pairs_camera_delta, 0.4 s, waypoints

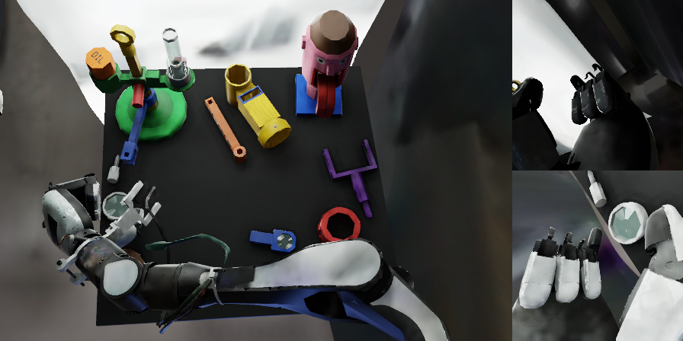R -238 57 867, 12 14 98, 91 37 -17, 65, tips 40 111 64, 42 20 71, 24 70 -1, 38 69 -17, 50 68 -32. L -350 -125 650, 39 -42 82, -39 -88 -27, 47, tips 22 -103 78, 21 -29 79, 20 -72 15, 37 -71 4, 53 -69 -8. Camera 854, 0 -37 -93

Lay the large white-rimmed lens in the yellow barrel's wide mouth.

R: position x=+1 y=+3 z=+16 rotation rx=-0.1 ry=+0.2 rz=+0.1 grip=-3 thumb thumb_x=+0 thumb_y=+1 thumb_z=+0 index index_x=+0 index_y=+0 index_z=+0 | L: position x=+0 y=+0 z=+0 grip=+7 thumb thumb_x=+0 thumb_y=+0 thumb_z=+0 index index_x=+0 index_y=+0 index_z=+0
